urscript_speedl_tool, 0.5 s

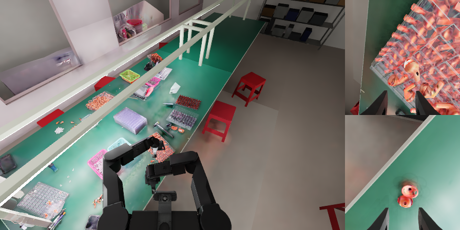R -124 1177 385, -1 100 -4, -98 -2 -19, 28. L -64 1132 636, 52 85 7, -85 50 18, 27. Camera 1215, 1 75 66, 100 -1 0

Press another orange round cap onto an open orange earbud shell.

speedl(in_tool([-0.002, 0.000, 0.005, 0.00, 0.00, 0.00]), a=5) # right
rq_move(183) # right
speedl(in_tool([0.000, 0.000, 0.000, 0.00, 0.00, 0.00]), a=5) # left
rq_move(184) # left
